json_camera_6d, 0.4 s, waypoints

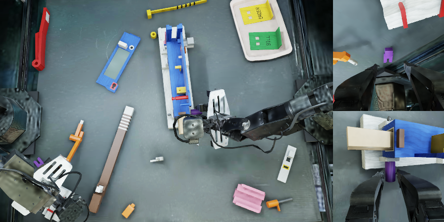R 92 3 860, -46 -16 87, -10 -97 -24, 15. L -326 166 802, -32 1 95, -66 72 -23, 38. Camera 874, -1 -24 -97
{"right": {"position": [0.092, 0.003, 0.860], "rotation": [-0.882, 0.200, -0.428, -0.105, -0.966, -0.236], "gripper": 0.015}, "left": {"position": [-0.326, 0.166, 0.802], "rotation": [0.682, 0.696, 0.224, -0.658, 0.718, -0.227], "gripper": 0.038}}

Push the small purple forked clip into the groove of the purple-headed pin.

{"right": {"position": [0.092, 0.003, 0.861], "rotation": [-0.882, 0.200, -0.427, -0.104, -0.966, -0.236], "gripper": 0.000}, "left": {"position": [-0.340, 0.163, 0.847], "rotation": [0.642, 0.730, 0.235, -0.697, 0.683, -0.216], "gripper": 0.038}}
